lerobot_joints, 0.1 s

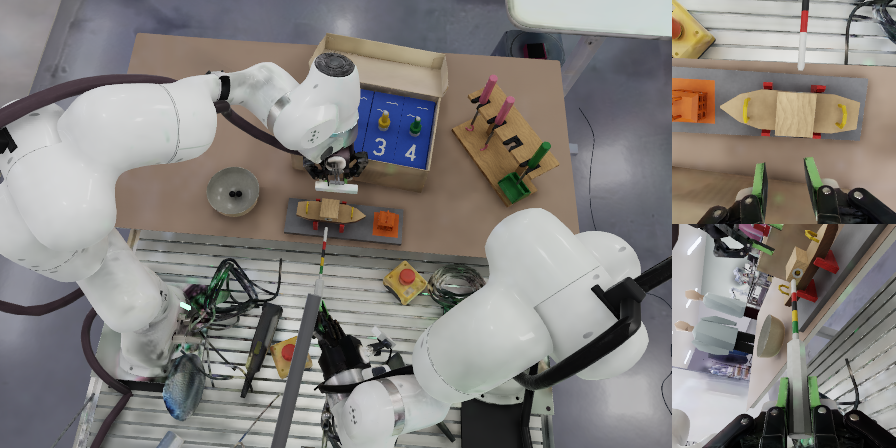R joints 124 8 0 -147 -75 98 -139, -3 17 77, 88 39 -26, -3 -50 -86, 19. L joints -46 -4 -7 -130 -9 121 126, 272 0 117, -15 -3 -99, -14 99 -1, 34. Camera -248 -25 1162, 37 1 -93, 8 -100 1
{"right_j1.pos": 123.7, "right_j2.pos": 7.8, "right_j3.pos": 0.3, "right_j4.pos": -147.5, "right_j5.pos": -74.9, "right_j6.pos": 97.9, "right_j7.pos": -139.2, "right_grip.pos": 23, "left_j1.pos": -46.1, "left_j2.pos": -4.5, "left_j3.pos": -6.8, "left_j4.pos": -129.6, "left_j5.pos": -8.7, "left_j6.pos": 121.3, "left_j7.pos": 125.6, "left_grip.pos": 41}

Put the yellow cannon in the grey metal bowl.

{"right_j1.pos": 123.7, "right_j2.pos": 7.8, "right_j3.pos": 0.3, "right_j4.pos": -147.5, "right_j5.pos": -74.9, "right_j6.pos": 97.9, "right_j7.pos": -139.2, "right_grip.pos": 0, "left_j1.pos": -54.1, "left_j2.pos": -7.5, "left_j3.pos": -1.7, "left_j4.pos": -133.3, "left_j5.pos": -1.0, "left_j6.pos": 124.6, "left_j7.pos": 126.0, "left_grip.pos": 41}
